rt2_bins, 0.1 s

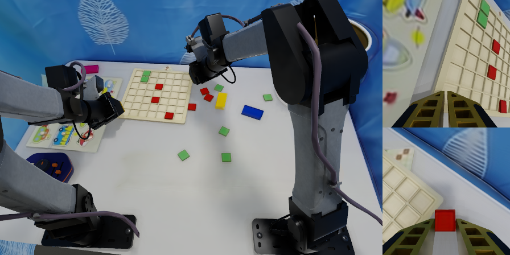R 475 -7 26, 49 33 -80, 55 -83 0, 23. L 328 232 20, 58 -33 -74, 20 -83 52, 2. Camera -79 -21 555, 55 5 -84, 4 -100 -4

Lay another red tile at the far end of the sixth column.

0 128 132 124 126 131 114 209 128 128 128 128 128 128 250
